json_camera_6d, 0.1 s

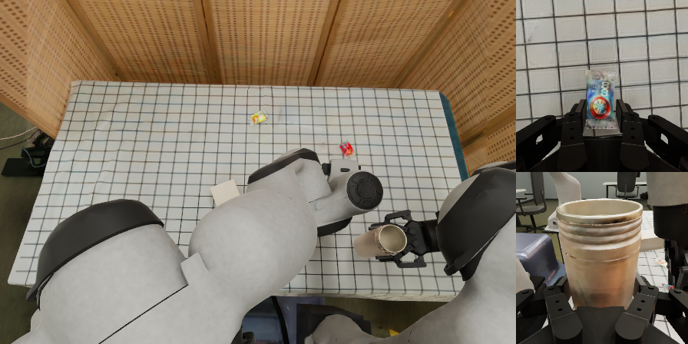R 299 177 701, -95 19 25, -10 -93 36, 63. L 204 81 823, 4 15 99, 100 8 -5, 33. Camera 863, 1 -36 -93
{"right": {"position": [0.299, 0.177, 0.701], "rotation": [-0.296, -0.314, -0.902, -0.097, -0.930, 0.355], "gripper": 0.063}, "left": {"position": [0.204, 0.081, 0.823], "rotation": [0.089, -0.985, 0.145, 0.995, 0.082, -0.050], "gripper": 0.033}}

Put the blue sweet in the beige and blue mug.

{"right": {"position": [0.299, 0.177, 0.701], "rotation": [-0.296, -0.313, -0.903, -0.098, -0.930, 0.354], "gripper": 0.023}, "left": {"position": [0.204, 0.068, 0.751], "rotation": [0.062, -0.924, 0.378, 0.997, 0.042, -0.061], "gripper": 0.000}}
